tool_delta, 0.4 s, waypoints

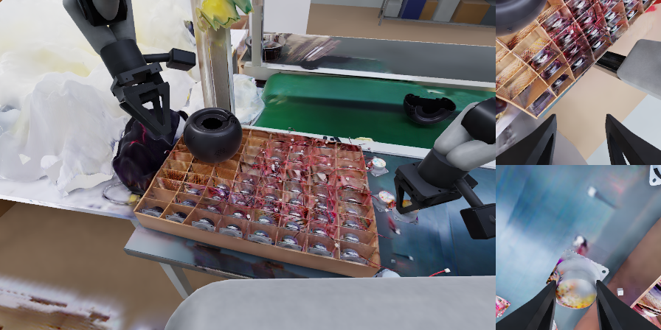R 301 389 265, -1 100 2, -97 0 -24, 33. L -151 254 334, 37 84 -41, 56 -55 -62, 41. Base. Camera 459, -1 72 70, 100 1 0

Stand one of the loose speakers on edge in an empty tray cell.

R474555452500484496489 L500500500500500500501
